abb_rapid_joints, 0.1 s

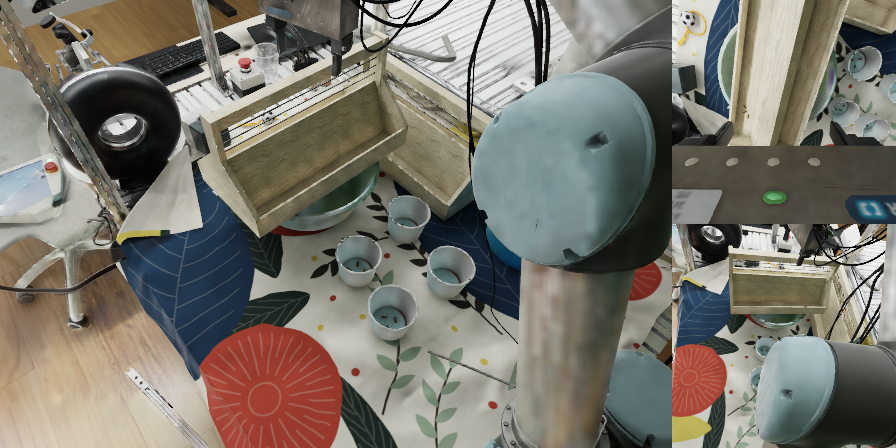R joints -8 -66 42 -65 -87 66, 630 39 337, 0 6 -100, -96 -28 -1, 102. Camera 130 399 705, 47 -40 -79, -63 -77 1
MoveAbsJ [-8.5,-66.4,42.1,-65.3,-87.0,66.1], vmax, fine, tool0;
g_MoveTo 101.6;

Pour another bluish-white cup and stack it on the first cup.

MoveAbsJ [-10.1,-68.1,40.5,-61.1,-84.9,55.2], vmax, fine, tool0;
g_MoveTo 102.4;
